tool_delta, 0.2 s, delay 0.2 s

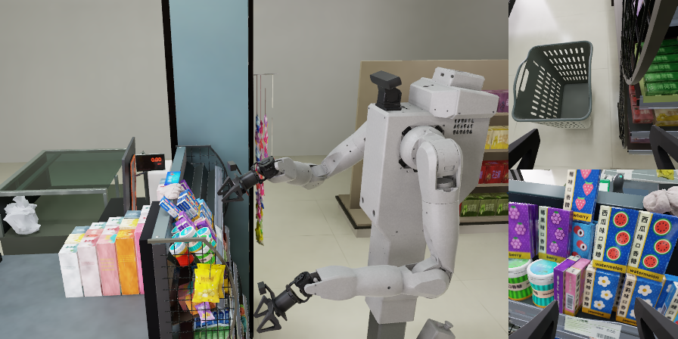R -120 678 1562, -85 45 -28, -32 -1 95, 62. L 15 1007 1250, -77 62 -16, -9 14 99, 89. Base. Camera 846, 0 34 94, 100 0 0

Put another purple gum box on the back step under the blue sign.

R520430529495499502499 L500500500 B500500500
